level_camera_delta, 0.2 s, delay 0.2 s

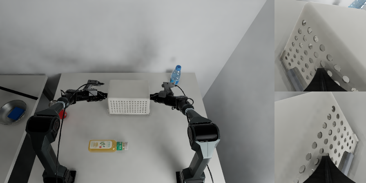R 100 850 539, -64 58 51, 77 53 35, 0. L -173 849 542, 71 55 44, 71 -54 -46, 0. Camera 959, 1 83 56, 100 -2 0

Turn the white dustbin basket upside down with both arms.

R470503466493489506500 L527507463488509490500
